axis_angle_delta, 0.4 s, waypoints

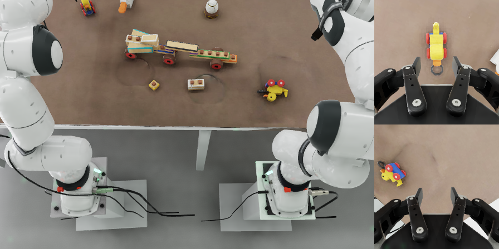R 442 -477 217, 9 9 -99, 77 -63 1, 56. L 695 417 113, 24 9 -97, 37 -93 1, 56. Camera -275 -21 1153, 36 0 -93, 1 -100 0

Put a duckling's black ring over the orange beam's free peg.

right position: 0.0 0.0 -0.1; rotation: 0.27 0.69 0.68 0.1; gripper: 5.6
left position: 0.6 0.1 -1.7; rotation: 0.42 -0.34 0.84 0.9; gripper: 5.6
